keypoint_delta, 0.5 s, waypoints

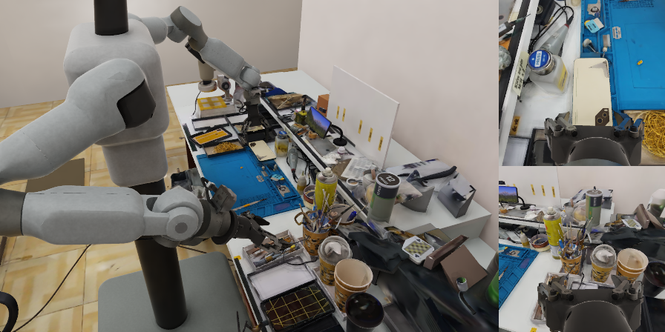R 69 644 636, 67 60 43, 55 -2 -83, 89. L 33 825 1368, 15 90 -40, -94 1 -34, 88. Camera 852, 0 57 82, 100 1 0

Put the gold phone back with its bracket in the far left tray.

L500503500522501508477501492
